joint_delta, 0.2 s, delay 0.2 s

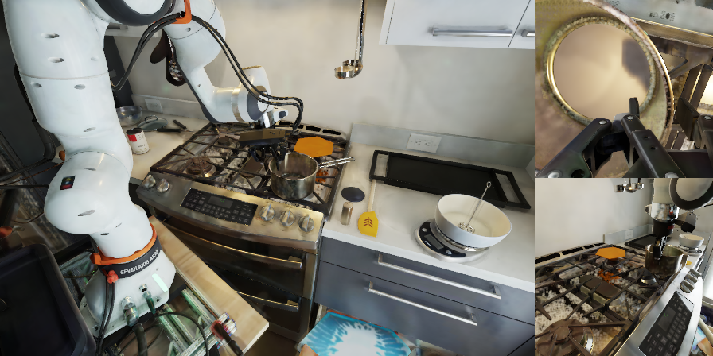R joints -31 8 33 -139 -25 150 -10, 507 11 129, 10 -14 -99, -53 83 -17, 40. Camera -65 -522 661, 57 56 -60, 68 -73 -3

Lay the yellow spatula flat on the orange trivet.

R490402514506645422377494
